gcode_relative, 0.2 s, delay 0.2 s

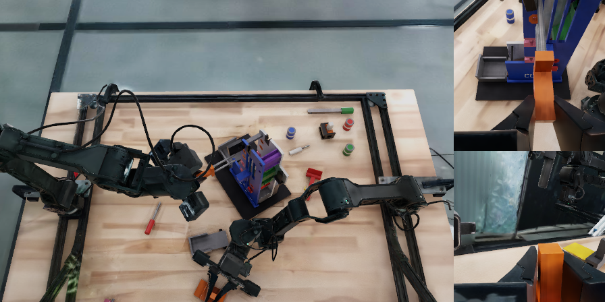R -251 64 53, -87 50 0, 49 86 16, 12. L 2 81 243, 35 -60 -72, -86 -52 1, 13. Camera -310 11 1041, 43 1 -90, 0 -100 -1

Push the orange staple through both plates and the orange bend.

T1 G91 G1 X0.0 Y0.0 Z0.0 A0.1 B0.2 C0.0 S27.7
T2 G91 G1 X0.3 Y-0.2 Z-1.2 A0.0 B0.0 C0.0 S0.0
